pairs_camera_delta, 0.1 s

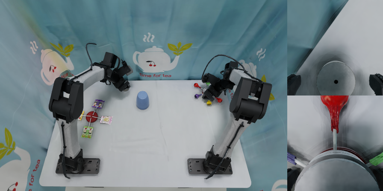R 384 -20 996, -26 29 92, 66 -65 39, 80. L -113 -79 987, 43 18 89, 57 71 -42, 73. Camera 874, -1 -50 -87

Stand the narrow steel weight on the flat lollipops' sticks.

R: position x=+0 y=+0 z=+0 grip=+1 | L: position x=-2 y=+18 z=+26 rotation rx=-0.6 ry=-0.3 rz=+0.2 grip=+1
